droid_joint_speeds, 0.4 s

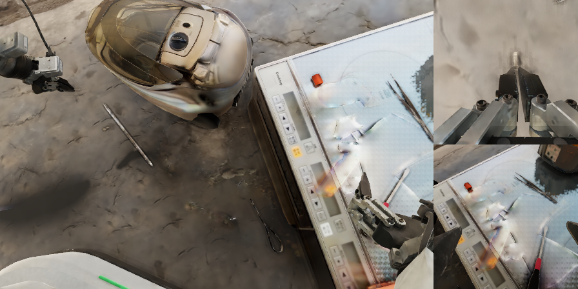R joints -42 -16 -41 141 84 10 33, 352 -320 382, 75 6 -66, 9 -100 0, 101. L joints 4 -34 93 -59 -53 -3 27, 394 424 33, 15 -27 -95, -86 -51 0, 5. Camera 217 -133 864, 20 15 -97, 36 -93 -7

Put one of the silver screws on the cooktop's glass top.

[0.00, 0.00, 0.00, 0.00, 0.00, 0.00, 0.00, 0.00, -0.10, 0.19, -0.08, -0.22, 0.12, 0.12, 0.05, 1.00]
